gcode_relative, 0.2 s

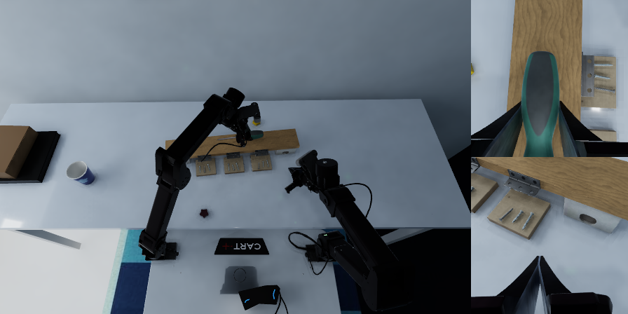R 273 -189 82, 65 48 -59, 59 -81 -1, 1. L 411 -34 107, 7 -53 -85, -99 -14 1, 32. Camera -145 6 933, 49 1 -87, 1 -100 -1

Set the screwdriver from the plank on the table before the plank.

T1 G91 G1 X0.0 Y0.0 Z0.0 A0.0 B0.0 C0.0 S1.7
T2 G91 G1 X-0.8 Y0.5 Z0.7 A-0.1 B-0.1 C-0.1 S19.5
